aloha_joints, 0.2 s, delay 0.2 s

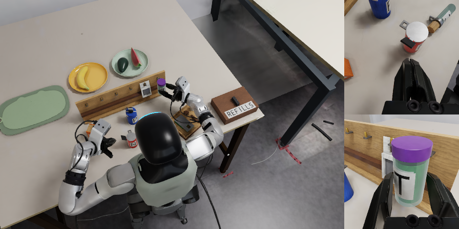R joints -24 -38 14 28 45 -7 41, 398 -155 116, 77 64 -1, 64 -77 -2, 38. L joints 3 69 19 -44 -53 62 -44, 217 124 123, 36 -65 -67, -87 -49 1, 0. Camera -331 101 1104, 49 -21 -84, -38 -93 1
[0.060, 1.208, 0.335, -0.775, -0.923, 1.078, -0.760, 0.00, -0.422, -0.664, 0.251, 0.485, 0.782, -0.115, 0.721, 0.46]

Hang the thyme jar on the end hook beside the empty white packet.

[0.060, 1.208, 0.336, -0.775, -0.923, 1.078, -0.760, 0.00, -0.431, -0.665, 0.251, 0.503, 0.781, -0.118, 0.730, 0.00]
